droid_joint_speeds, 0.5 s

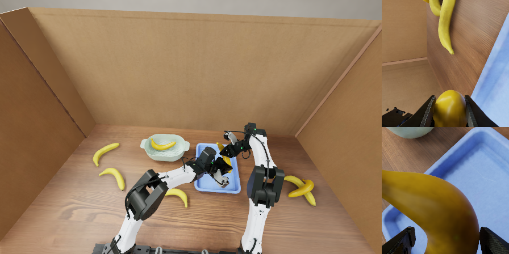R joints -5 129 119 -73 -42 -49, 469 -189 168, 16 64 -75, 74 -58 -34, 57. L joints -44 123 86 6 30 102, 371 -211 154, 21 -87 -44, -16 41 -90, 26. Camera -49 -19 901, 69 3 -72, 6 -100 2

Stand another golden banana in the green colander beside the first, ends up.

[-0.03, 0.02, 0.07, -0.07, 0.00, -0.03, 0.37, 0.02, -0.04, 0.01, -0.05, -0.01, -0.02, 1.00]
